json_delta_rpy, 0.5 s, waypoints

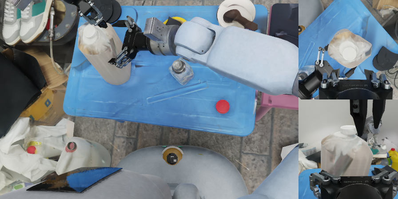R 467 120 603, 21 92 -34, 97 -22 0, 103. L 491 98 706, 3 -2 -100, 78 63 1, 61. Camera 143 -212 1333, 19 26 -95, 1 -96 -26

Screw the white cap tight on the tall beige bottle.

{"right": {"position": {"x": -1.8, "y": 1.1, "z": 0.6}, "rotation": {"roll": -0.1, "pitch": -0.1, "yaw": 0.0}, "grip": 1.00}, "left": {"position": {"x": -2.5, "y": 1.8, "z": 12.6}, "rotation": {"roll": -0.5, "pitch": -0.5, "yaw": 2.4}, "grip": 0.60}}
